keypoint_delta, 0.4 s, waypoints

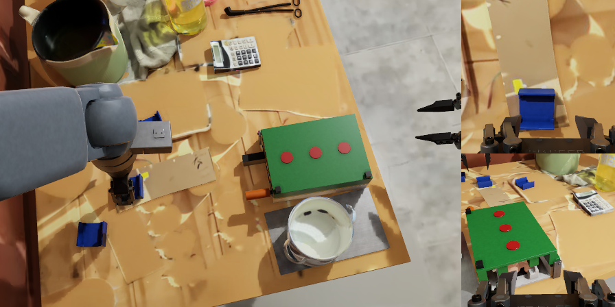R 292 735 325, -83 53 17, 20 0 98, 51. L -258 801 239, -18 98 -2, 13 1 -99, 61. Camera 868, -7 93 35, 100 7 0

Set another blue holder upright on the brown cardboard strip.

R500500500499500496501500504 L460501433496500494506502504
